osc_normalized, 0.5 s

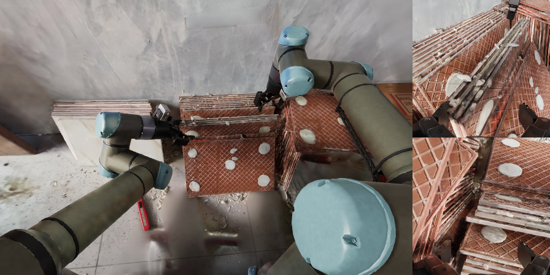R 627 -288 252, 0 -8 -100, -20 98 -8, 88. L 544 55 231, 33 -71 -62, -87 -49 11, 88. Camera 126 26 858, 52 -6 -85, -6 -100 3

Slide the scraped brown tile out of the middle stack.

[0.000, 0.000, -0.149, 0.000, 0.000, 0.000, -1.00, 0.000, 0.000, 0.000, 0.000, 0.000, 0.000, -1.00]
